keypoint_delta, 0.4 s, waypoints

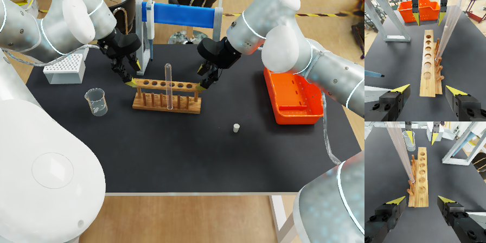R 60 719 757, -53 85 6, 10 0 99, 69. L -161 721 781, 41 91 -4, -10 0 -99, 68. Camera 836, 0 78 63, 100 0 0

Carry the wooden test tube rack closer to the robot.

R490539501501499508498499490 L509541498504498509501498494
